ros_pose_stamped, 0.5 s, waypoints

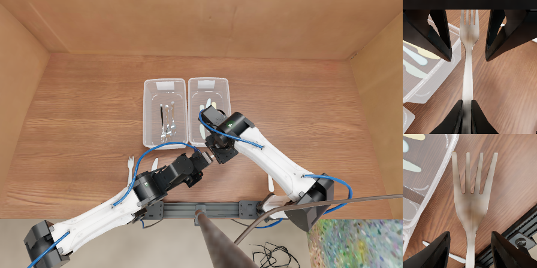R 200 -50 171, -5 7 -100, -82 -57 0, 41. L 164 2 167, 44 -64 -63, -83 -56 -1, 9. Camera 26 37 899, 32 -4 -95, 0 -100 4
right_pose: {position: {x: 0.2000, y: -0.0502, z: 0.1706}, orientation: {x: -0.886, y: 0.461, z: 0.037, w: 0.021}}
right_gripper: {position: 0.0410}
left_pose: {position: {x: 0.1643, y: 0.0023, z: 0.1674}, orientation: {x: 0.796, y: -0.426, z: 0.382, w: 0.200}}
left_gripper: {position: 0.0089}

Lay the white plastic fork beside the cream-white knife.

right_pose: {position: {x: 0.2010, y: -0.0504, z: 0.1633}, orientation: {x: -0.886, y: 0.461, z: 0.035, w: 0.021}}
right_gripper: {position: 0.0369}
left_pose: {position: {x: 0.1644, y: 0.0024, z: 0.1671}, orientation: {x: 0.796, y: -0.425, z: 0.382, w: 0.199}}
left_gripper: {position: 0.0000}
